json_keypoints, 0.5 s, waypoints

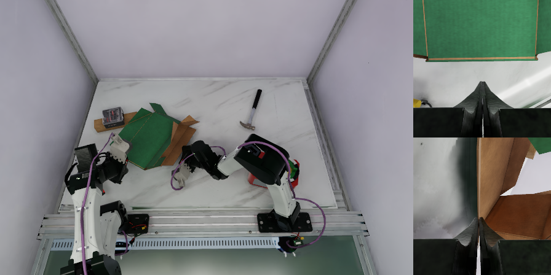R 313 85 31, 46 73 -51, 24 45 86, 3. L 180 292 118, 62 -33 -71, -49 -87 -2, 0. Camera -184 -6 960, 51 -1 -86, -1 -100 0
{"right": {"points": [258.8, -2.5, 92.7, 310.7, 79.7, 21.4, 316.2, 90.0, 40.9]}, "left": {"points": [105.5, 331.8, 203.7, 174.6, 283.4, 117.8, 184.5, 300.8, 118.2]}}

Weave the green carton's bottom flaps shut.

{"right": {"points": [256.1, -8.6, 92.7, 308.9, 72.3, 20.8, 314.0, 81.6, 37.8]}, "left": {"points": [108.5, 331.6, 187.8, 177.0, 280.0, 103.2, 187.2, 297.2, 103.3]}}
